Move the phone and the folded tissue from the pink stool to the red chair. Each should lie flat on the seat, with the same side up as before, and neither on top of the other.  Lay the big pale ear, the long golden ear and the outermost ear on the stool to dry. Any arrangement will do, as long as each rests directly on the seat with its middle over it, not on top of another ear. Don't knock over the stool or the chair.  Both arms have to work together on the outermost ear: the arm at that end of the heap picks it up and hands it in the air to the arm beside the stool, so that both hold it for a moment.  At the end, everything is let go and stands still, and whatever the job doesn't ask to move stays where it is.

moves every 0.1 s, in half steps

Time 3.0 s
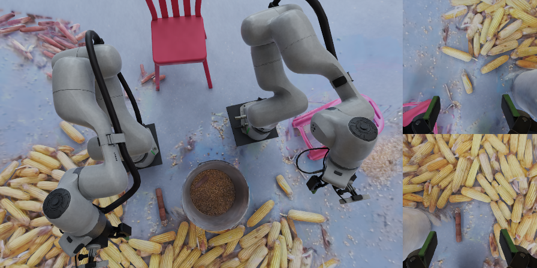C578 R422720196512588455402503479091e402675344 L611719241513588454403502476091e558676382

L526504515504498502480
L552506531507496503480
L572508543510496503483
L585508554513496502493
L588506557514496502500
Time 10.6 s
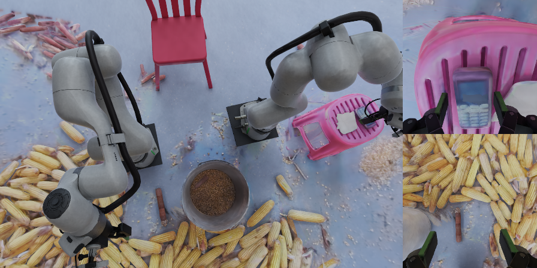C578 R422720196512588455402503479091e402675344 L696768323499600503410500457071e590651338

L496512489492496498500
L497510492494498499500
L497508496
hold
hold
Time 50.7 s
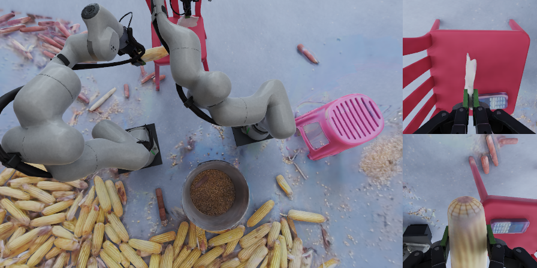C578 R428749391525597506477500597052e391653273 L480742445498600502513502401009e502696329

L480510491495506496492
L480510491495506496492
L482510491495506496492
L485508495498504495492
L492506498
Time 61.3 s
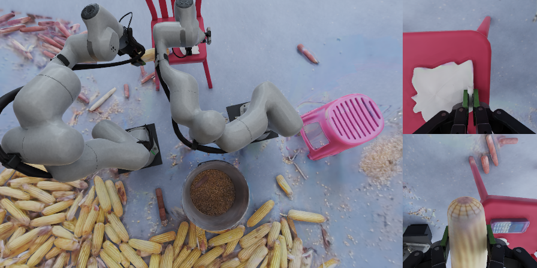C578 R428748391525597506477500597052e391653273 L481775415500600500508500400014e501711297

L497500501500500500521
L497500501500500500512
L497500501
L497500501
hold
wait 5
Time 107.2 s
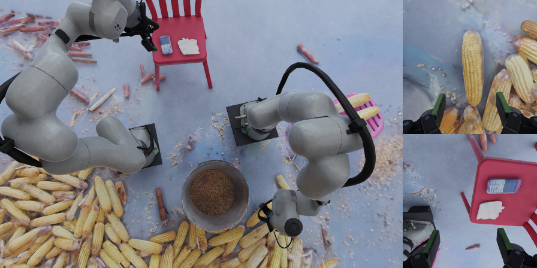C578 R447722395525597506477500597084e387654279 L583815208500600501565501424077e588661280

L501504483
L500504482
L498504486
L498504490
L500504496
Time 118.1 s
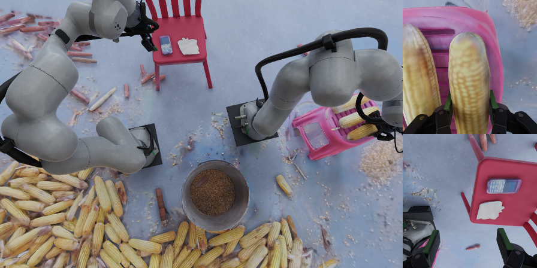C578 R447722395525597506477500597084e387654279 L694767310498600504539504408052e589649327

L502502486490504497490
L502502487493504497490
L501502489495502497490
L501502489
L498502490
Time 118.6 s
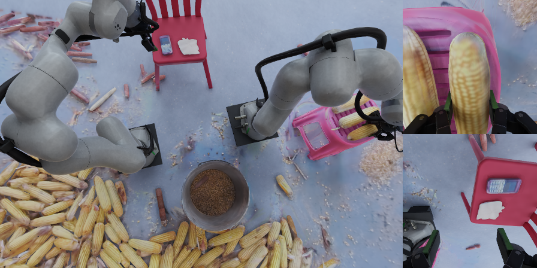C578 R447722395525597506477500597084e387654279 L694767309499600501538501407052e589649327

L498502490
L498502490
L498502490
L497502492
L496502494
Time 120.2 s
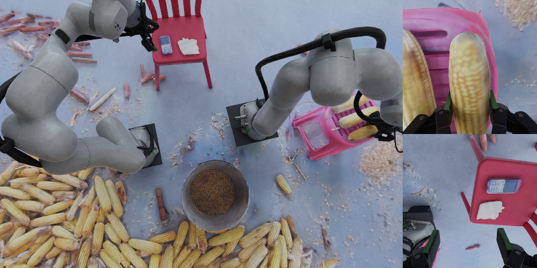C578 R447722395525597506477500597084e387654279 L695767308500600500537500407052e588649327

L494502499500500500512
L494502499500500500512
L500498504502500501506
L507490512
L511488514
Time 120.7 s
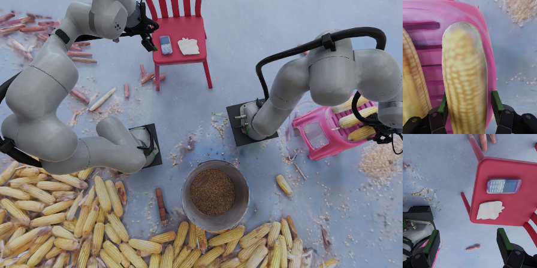C578 R447722395525597506477500597084e387654279 L693768306500600499536499407064e588649327

L510488516
L509490513
L506494512
L503498508
L500500504
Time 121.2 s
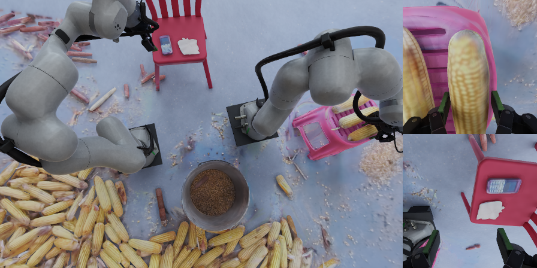C578 R447722395525597506477500597084e387654279 L694767307501600499538498407064e587649328

L498452504504502502527
L498404504504502502527
L499360502502500501524
L498336499501498498515
L496378500499498497506
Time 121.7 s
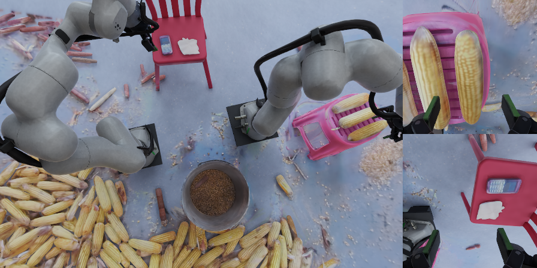C578 R447722395525597506477500597084e387654279 L695751308499600500536500407091e583649331

L493432501
L493480501
L494504499
L497510496
L497510496
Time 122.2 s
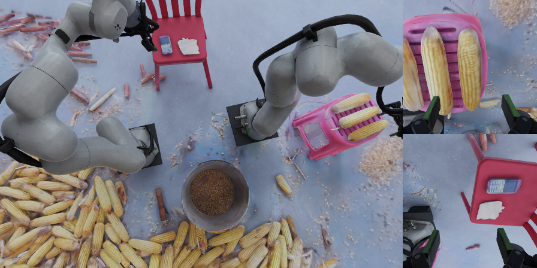C578 R447722395525597506477500597084e387654279 L694742308501600499537499407091e579649334

L499510497
L499508497
L500506500
hold
hold
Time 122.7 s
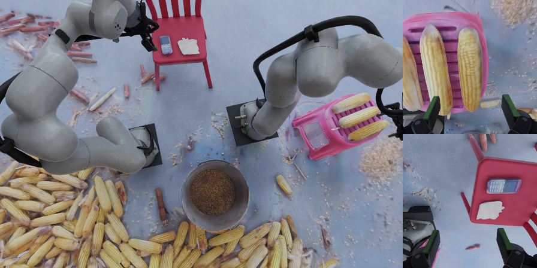C578 R447722395525597506477500597084e387654279 L694743308500600500537500407091e579649333

hold
hold
hold
hold
hold
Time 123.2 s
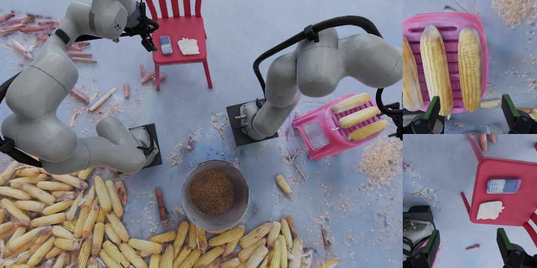C578 R447722395525597506477500597084e387654279 L694743308500600500537500407091e579649333

hold
hold
hold
hold
hold
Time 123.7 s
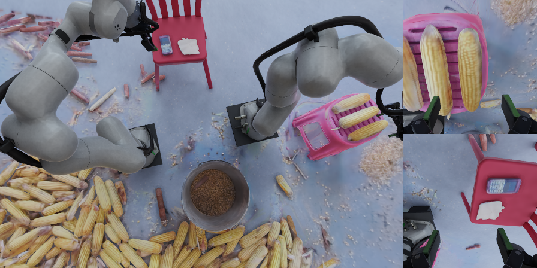C578 R447722395525597506477500597084e387654279 L694743308500600500537500407091e579649333

done
